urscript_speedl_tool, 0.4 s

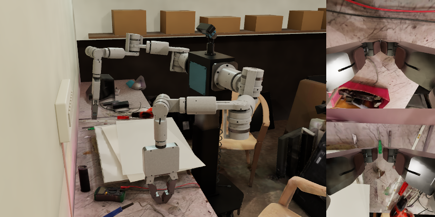R -483 787 1966, -13 99 -4, -24 1 97, 27. L -6 872 1151, 0 100 0, 97 -1 25, 15. Base. Camera 876, 0 34 94, 100 0 0

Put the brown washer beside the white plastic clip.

speedl(in_tool([-0.184, 0.207, 0.058, -0.06, -0.33, 0.27]), a=5) # right
rq_move(165) # right
speedl(in_tool([0.000, 0.000, 0.000, 0.00, 0.00, 0.00]), a=5) # left
rq_move(217) # left
set_base([0.000, 0.000, -0.014])
